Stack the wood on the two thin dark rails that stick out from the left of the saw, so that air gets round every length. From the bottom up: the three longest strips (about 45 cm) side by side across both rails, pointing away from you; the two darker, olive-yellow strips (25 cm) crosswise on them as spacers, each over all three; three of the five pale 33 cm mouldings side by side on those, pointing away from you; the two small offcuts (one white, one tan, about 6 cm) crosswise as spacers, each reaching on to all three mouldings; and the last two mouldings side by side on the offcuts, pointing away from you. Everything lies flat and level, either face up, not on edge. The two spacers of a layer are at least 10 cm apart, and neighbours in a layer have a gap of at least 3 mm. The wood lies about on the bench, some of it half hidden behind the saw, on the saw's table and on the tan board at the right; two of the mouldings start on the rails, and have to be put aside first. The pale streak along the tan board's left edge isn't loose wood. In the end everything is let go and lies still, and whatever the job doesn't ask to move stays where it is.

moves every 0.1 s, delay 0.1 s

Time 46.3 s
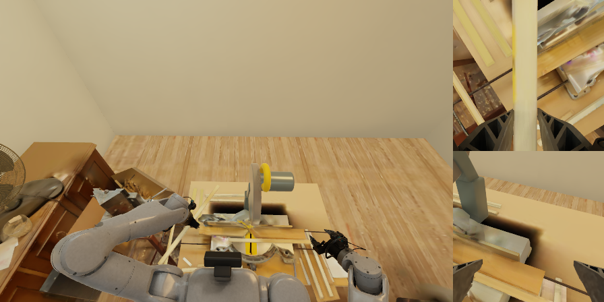C549 R597738326477560577596498530079e580709206 L446749342508598518586503449020e398642283

L448593504496470495490e458565527
L443594481493470500490e464563514
L449580466492475503490e473552504
L467552470494484502490e484533499
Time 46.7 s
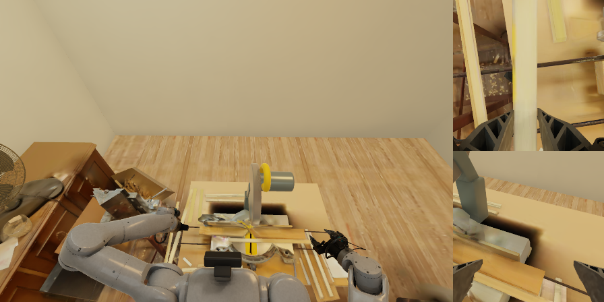C549 R597738326477560577596498530079e580709206 L425783343504598518599499487020e383664292

L487522484497494501490e493514499
L497505497
hold
hold
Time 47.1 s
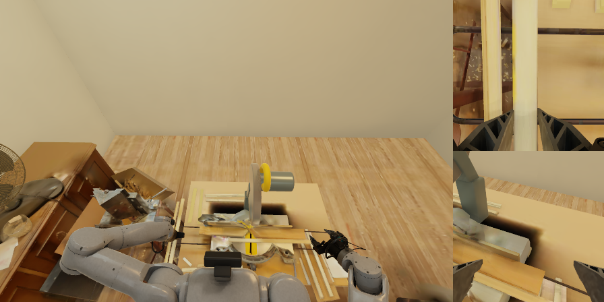C549 R597738326477560577596498530079e580709206 L420792337500599514600500496020e379671292

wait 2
L500502501
L500503500
L500504500
L500504500
